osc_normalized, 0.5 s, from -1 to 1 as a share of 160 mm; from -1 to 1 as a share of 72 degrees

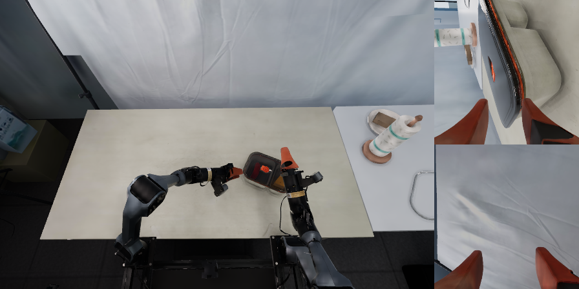R 276 -255 340, 92 18 34, 37 -27 -89, 47. L 298 -113 100, 18 -92 -35, -6 35 -94, 30. Camera -89 -26 1020, 50 0 -86, -1 -100 -1

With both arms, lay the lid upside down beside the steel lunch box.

[0.000, 0.002, 0.000, 0.000, 0.000, 0.000, 0.04, 0.069, -0.106, -0.107, 0.002, 0.006, -0.013, 0.39]
